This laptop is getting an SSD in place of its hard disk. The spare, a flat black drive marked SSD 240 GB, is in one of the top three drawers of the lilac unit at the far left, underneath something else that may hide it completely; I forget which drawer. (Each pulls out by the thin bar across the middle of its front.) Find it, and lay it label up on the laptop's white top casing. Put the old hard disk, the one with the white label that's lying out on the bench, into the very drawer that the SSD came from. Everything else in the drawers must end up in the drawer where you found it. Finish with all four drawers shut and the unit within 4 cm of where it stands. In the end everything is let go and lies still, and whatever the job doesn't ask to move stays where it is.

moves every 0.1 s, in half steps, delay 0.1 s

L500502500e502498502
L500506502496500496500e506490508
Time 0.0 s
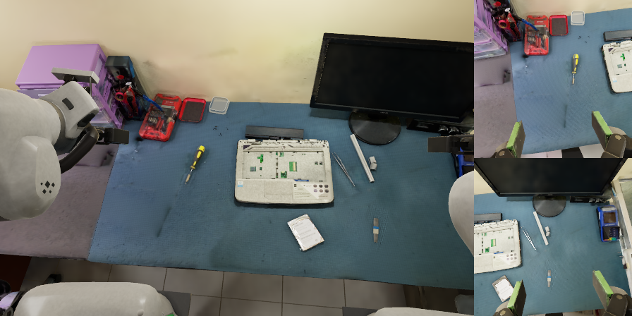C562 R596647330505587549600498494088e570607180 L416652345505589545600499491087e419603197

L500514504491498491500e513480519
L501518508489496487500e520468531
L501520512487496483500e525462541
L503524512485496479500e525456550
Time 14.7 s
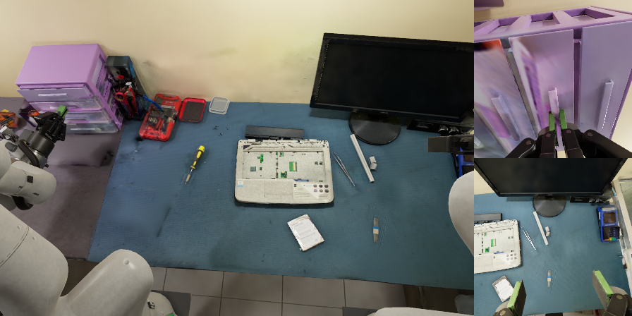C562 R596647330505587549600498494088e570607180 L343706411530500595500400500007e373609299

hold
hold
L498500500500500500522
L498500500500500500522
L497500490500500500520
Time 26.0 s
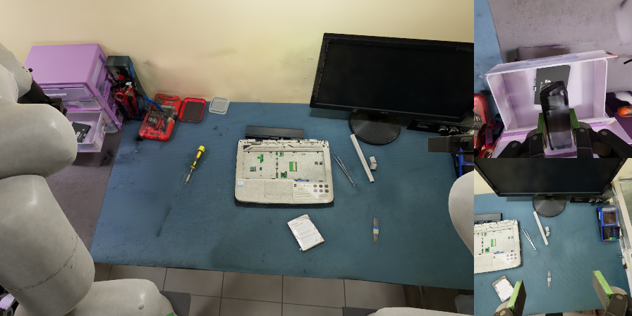C562 R596647330505587549600498494088e570607180 L342699396500600507400500504033e408592300

L496366498
L498370498
L502410534
L504444566
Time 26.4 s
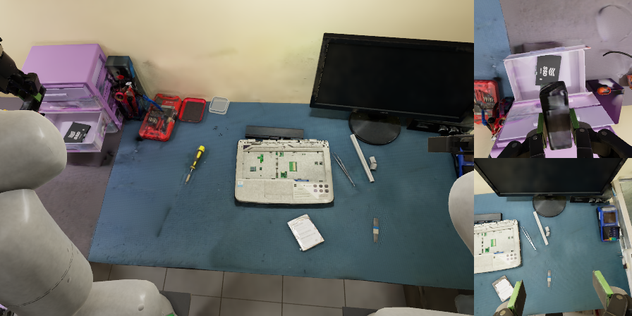C562 R596647330505587549600498494088e570607180 L340673397500600507400500504033e408590296

L507486604
L505496616
L505494612
L505494606
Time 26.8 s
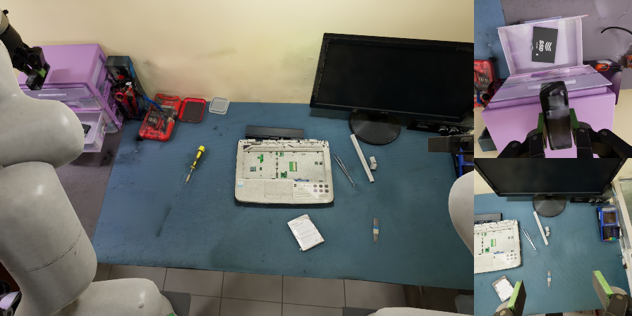C562 R596647330505587549600498494088e570607180 L341671417499600507400499504033e405601310

L504508562
L503518520
L503512492
L506500496
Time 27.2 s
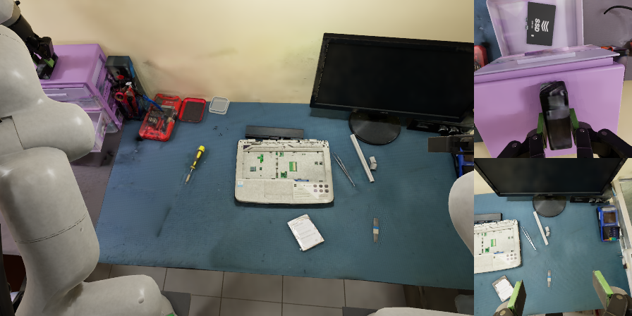C562 R596647330505587549600498494088e570607180 L341675428500600506400500503033e400614320

L508494499
L506492500
L504492500
L504492500
L504492500
L504492500
L504492498
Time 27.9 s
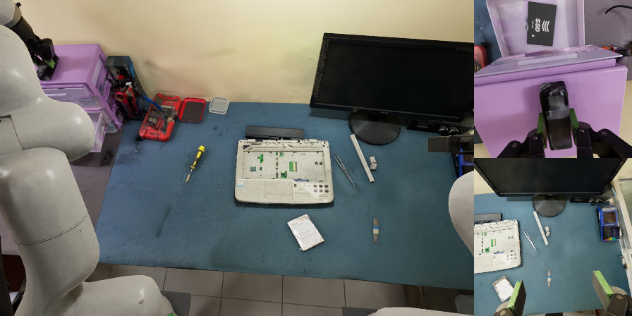C562 R596647330505587549600498494088e570607180 L342676428500600506400500504033e401612319

L502496496
hold
hold
hold
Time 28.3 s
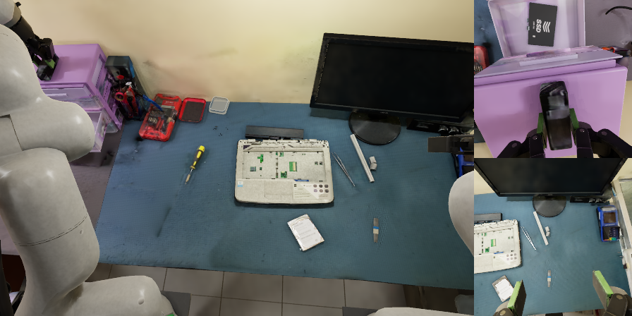C562 R596647330505587549600498494088e570607180 L342675428500600506400500504033e401612319

hold
hold
L500498500500500500523
L500498500500500500523
L499484490500500500523
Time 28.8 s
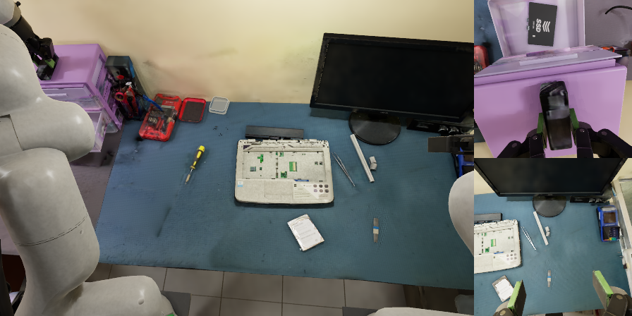C562 R596647330505587549600498494088e570607180 L342675428500600507400500504036e402611319

L501474478500500500515
L500470442500502498516
L501474414500504498509
L501490390500506500524
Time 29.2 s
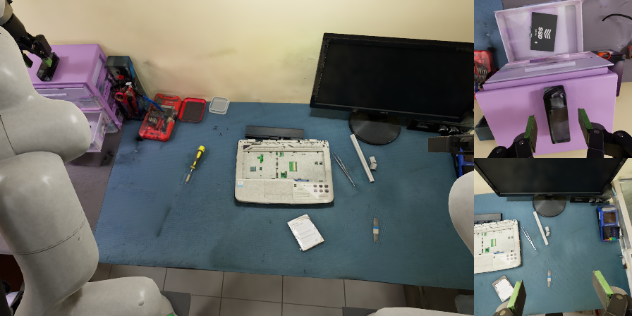C562 R596647330505587549600498494088e570607180 L341669418501600506400501505066e404603311

L503502384500506502516
L506528401500508502520
L503544420502510500510
L504584464500512500500
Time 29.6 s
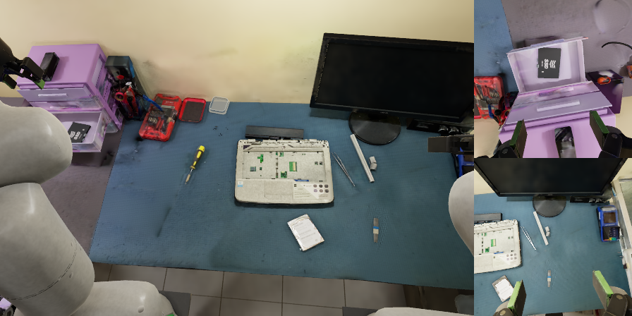C562 R596647330505587549600498494088e570607180 L342670399501600506400500510085e408590297

L506610494500514502500
L505626512500514502500
L503622510502514500500
L500600504502514498500
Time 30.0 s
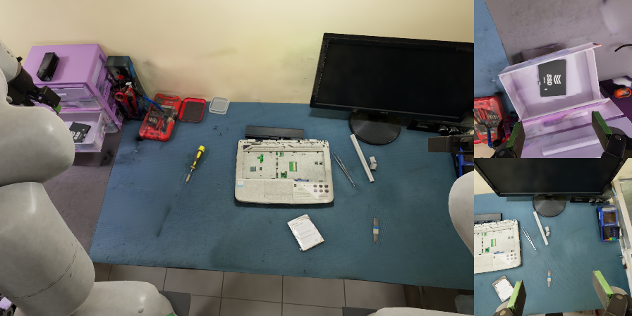C562 R596647330505587549600498494088e570607180 L343693396501600506402500520087e409591298

L500588504502512500500
L502558506500508500500
L500538504
L500512504
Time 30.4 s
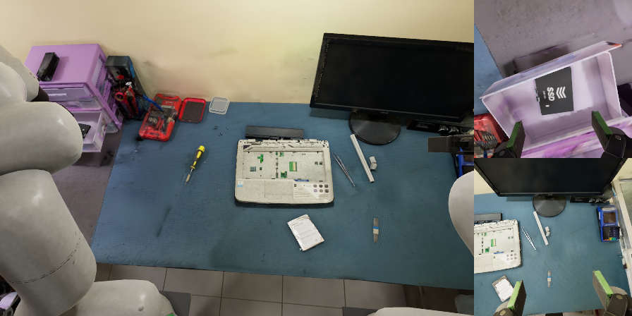C562 R596647330505587549600498494088e570607180 L343709396502600506404500527087e408595304

L498504502
L500502504
hold
hold
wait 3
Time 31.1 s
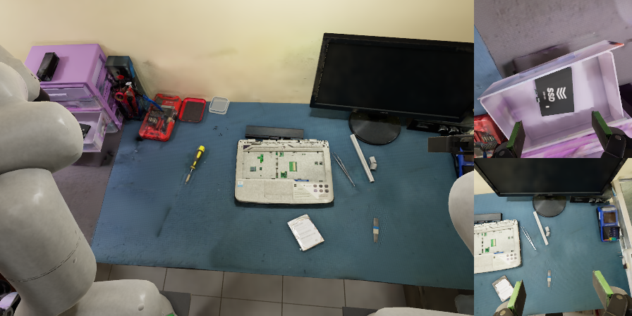C562 R596647330505587549600498494088e570607180 L343709396502600506404500527087e408596305

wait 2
L500520502
L500538504
L500566506
L501578508
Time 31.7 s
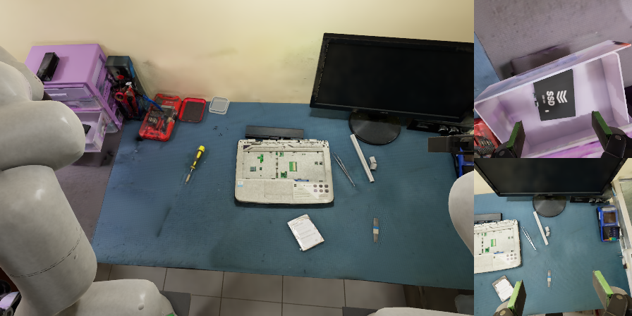C562 R596647330505587549600498494088e570607180 L343717397502600506404500527087e407599308

L500570506
L498554506
L500526504
L500516502
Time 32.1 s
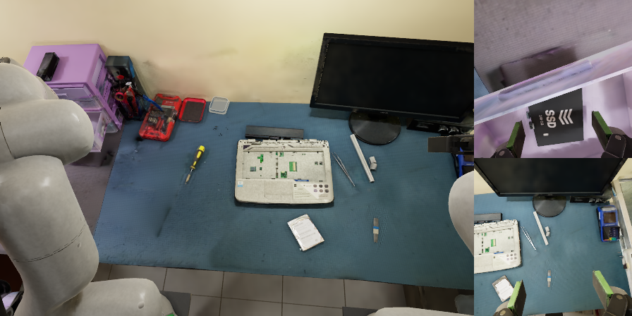C562 R596647330505587549600498494088e570607180 L343728398502600506404500527087e406603313

L500506500502500500460
L500502500502500500460
L500500498500500500460
L502500498500502500460
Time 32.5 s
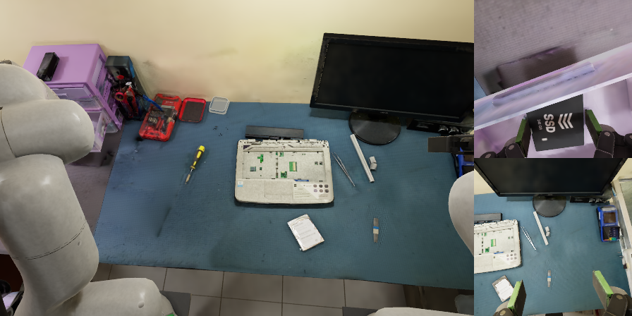C562 R596647330505587549600498494088e570607180 L343730398502600507404500527071e406604314

L502500498500502500460
L502500498500500500460
L502500498500500500460
hold
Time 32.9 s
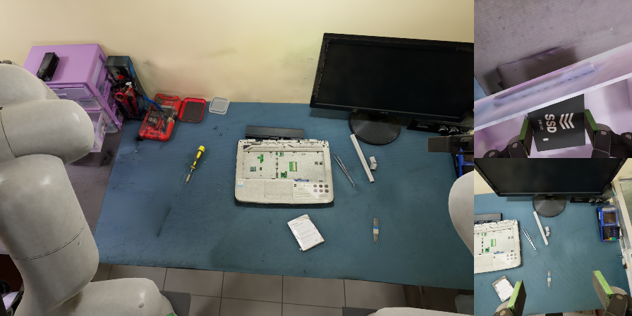C562 R596647330505587549600498494088e570607180 L343730398502600507404500527069e406604314

hold
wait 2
L500492500500486500490
L500486498500474500490
L500460500500468500490
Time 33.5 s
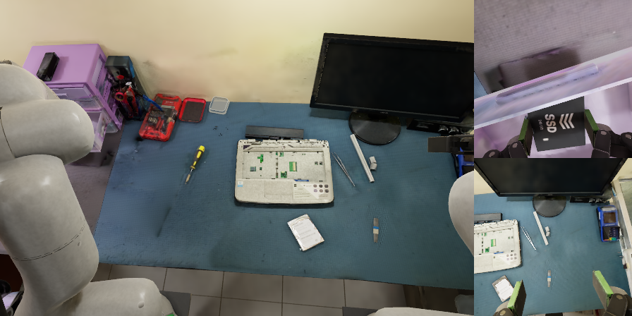C562 R596647330505587549600498494088e570607180 L343729398502600507402500521069e406603313

L500444498500466500490
L502422498498482500490
L506416496
L549442485498510500490
